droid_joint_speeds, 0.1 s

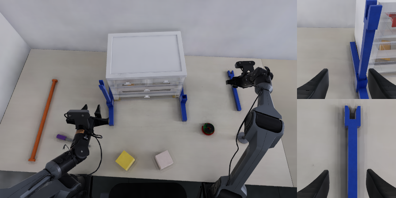R joints -25 131 -104 10 48 -29, 514 -440 75, 37 -1 -93, 8 -100 4, 44. L joints -37 64 -15 -65 -35 46, 293 244 193, 92 3 -39, 3 -100 0, 47. Camera 10 -6 937, 41 2 -91, 5 -100 0

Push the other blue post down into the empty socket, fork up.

[-0.04, 0.08, -0.14, 0.04, 0.12, -0.02, 0.55, 0.03, 0.02, -0.01, 0.05, 0.01, -0.03, 0.51]
